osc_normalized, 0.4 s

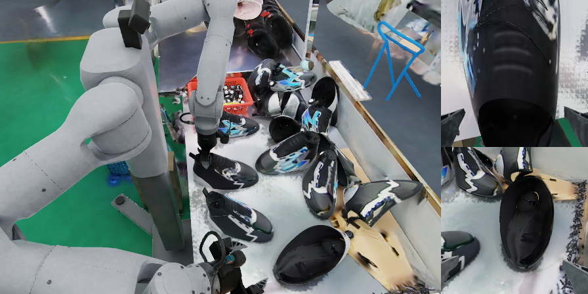R 253 -407 204, 77 29 -58, 35 -94 0, 82. L 187 12 109, -3 1 -100, -25 -97 0, 82. Camera 141 -603 850, 11 66 -74, 99 -16 0

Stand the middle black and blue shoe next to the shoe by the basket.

[0.000, 0.000, 0.000, 0.000, 0.000, 0.000, -0.98, 0.000, -0.005, -0.018, 0.000, 0.000, 0.000, -1.00]
